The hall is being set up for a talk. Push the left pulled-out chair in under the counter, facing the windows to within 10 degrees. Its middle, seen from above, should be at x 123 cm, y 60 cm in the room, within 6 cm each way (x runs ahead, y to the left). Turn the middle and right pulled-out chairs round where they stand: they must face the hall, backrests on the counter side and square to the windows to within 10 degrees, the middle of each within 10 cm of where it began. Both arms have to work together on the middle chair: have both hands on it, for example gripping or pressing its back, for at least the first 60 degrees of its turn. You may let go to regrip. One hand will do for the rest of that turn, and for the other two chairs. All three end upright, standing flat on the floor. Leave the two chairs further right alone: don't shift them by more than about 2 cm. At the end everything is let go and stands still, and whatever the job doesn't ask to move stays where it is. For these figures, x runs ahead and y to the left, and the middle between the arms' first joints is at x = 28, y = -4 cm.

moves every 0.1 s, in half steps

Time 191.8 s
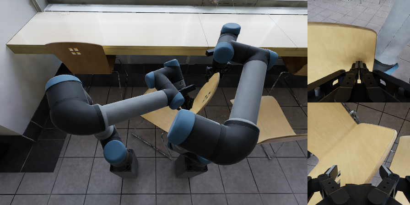C556 R593654394510599491596493528085 L551670341536567435412500452001

R496496524502490502500 L517494509500498500499
R496496524502492502500 L517494509
R496496524502492502500 L517496509
R498498524502492502500 L519494509
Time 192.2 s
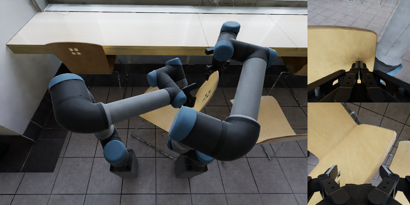C556 R593654398509599491594494533085 L554669342536567435413500451001

R496496526502492502500 L519494509
R496496524502492502500 L519494509500498500499
R496496524502490502500 L517496511
R496498524502490502500 L517496511
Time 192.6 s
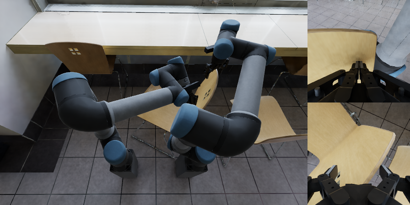C556 R593654402508599492593495537085 L557669344537567435413500450001

R496496526502490502500 L517496511
R494496526500492502500 L517494511500498500499
R494496524500492502500 L517494511
R494498524500492502500 L517494511
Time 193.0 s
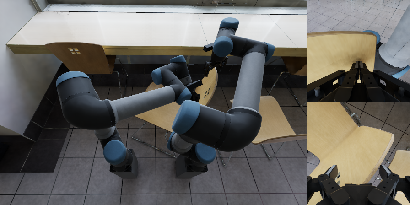C556 R592653406508599493591496542085 L560668346537567435413500450001

R495498522502490502500 L517496513
R494496524502490502500 L517496513500498500499
R494496524502492502500 L517496513
R494496524502492502500 L515496513
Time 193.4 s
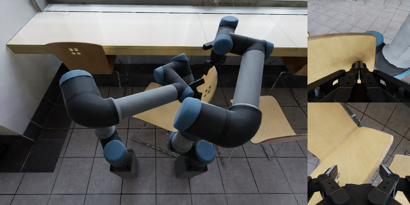C556 R592653409507600493589497546085 L563667348538567436414500449001

R493498522500492500500 L515494515
R493498522500490500500 L515494515500498500499
R492498524500490500500 L517494515
R492496524502490502500 L517496515
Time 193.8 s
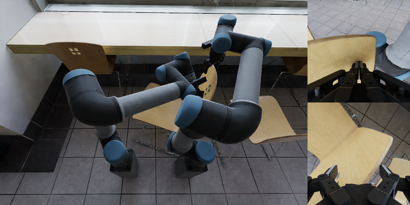C556 R591653413507600494586497551085 L566666350538567436414500449001

R492496524502492502500 L515496517
R493496522502492502500 L515496515
R493498522500492502500 L515496515500498500499
R493498522500490500500 L515496515
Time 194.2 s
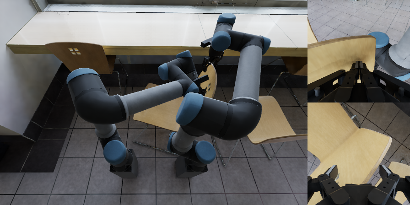C556 R591653417507600494583497555085 L568665352538567436414500448001

R492496524500490500500 L515496517
R491496521502490500500 L515496517
R491496519502492502500 L513496515500498500499
R493498516500494502500 L511496513
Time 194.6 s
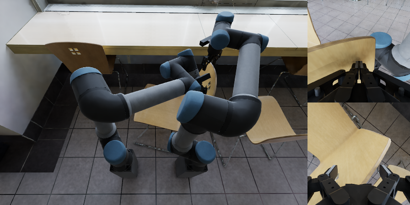C556 R590653420507600495581497559085 L571664354539567436415500448001

R493498514 L507494511
R495498510500496500500 L507494511
R498498506 L503498508
R500498504 L502500506
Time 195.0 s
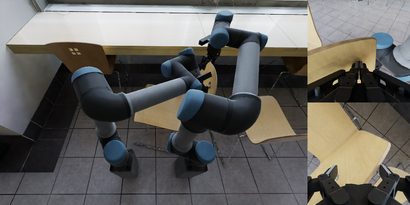C556 R589652421507600495579498561085 L572663355539567436415500448001

L500502506
L500502506
L498502504
hold
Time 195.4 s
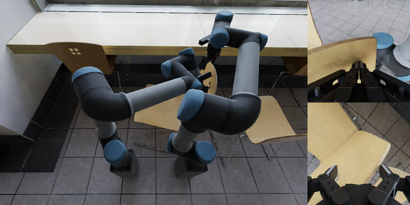C556 R589652422507600495579498561085 L572663356539567436415500447001

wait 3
R512500493496498504500 L486498499
R527502488491498507500 L472496496
R530504476489486517500 L447492490500504500499
R522506469488474525500 L433488488
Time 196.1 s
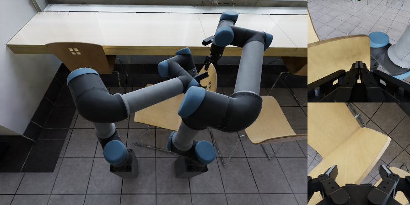C556 R593653419500600490576506565085 L566663355538567436414500448001

R508504464492466534500 L409480486502508500499
R500502466494468534500 L397476487504508500499
R496502470498470532500 L388464495508508505499
R496500474500472528500 L392458501512504507499
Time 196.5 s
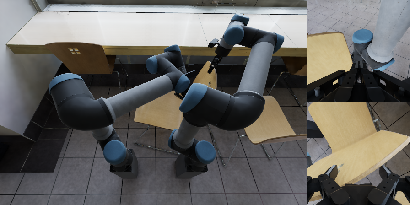C556 R593653413483597485558523578085 L548658353534569436412500452001

R499500484503476518500 L397446511517502509499
R499498492503480508500 L401440518521502509499
R500498498504484502500 L404434524523500512499
R500498498504488502500 L404434524523500514499
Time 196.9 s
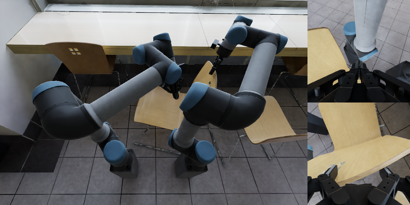C556 R593653411479596484546525585085 L530647357529579446412500453001

R498498504502492502500 L402440524523496514540
R497498510500494502500 L398446525521494513540
R495500514500494500500 L394460527519486513540
R495500514502494500500 L390470529517482515540
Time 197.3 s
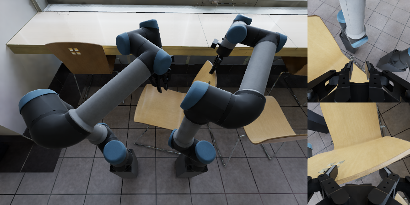C556 R593653413479596483542525587085 L511638362524588458415498448033

R495498512502494500500 L388482529515476515540
R495496514500494500500 L386488529513474515540
R495496516500494500500 L386492527513472515534
R495496518500492500500 L386492527513472517522
